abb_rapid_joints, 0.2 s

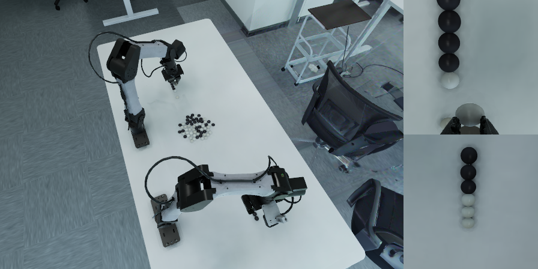R joints -14 113 96 -74 0 75, 359 -322 122, -1 0 -100, -100 0 1, 93. L joints 35 97 64 -49 0 -57, 265 415 71, 11 7 -99, 99 2 11, 15. Camera 88 -423 994, 18 46 -87, 93 -37 0
T_ROB_R: MoveAbsJ [-14.5,112.7,96.4,-74.3,0.3,75.3], vmax, fine, tool0;
T_ROB_R: g_MoveTo 93.5;
T_ROB_L: MoveAbsJ [34.8,97.1,64.4,-49.4,0.0,-56.9], vmax, fine, tool0;
T_ROB_L: g_MoveTo 14.7;

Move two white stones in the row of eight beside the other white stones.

T_ROB_R: g_MoveTo 94.0;
T_ROB_L: MoveAbsJ [33.0,98.4,60.1,-46.3,-0.1,-57.4], vmax, fine, tool0;
T_ROB_L: g_MoveTo 12.0;
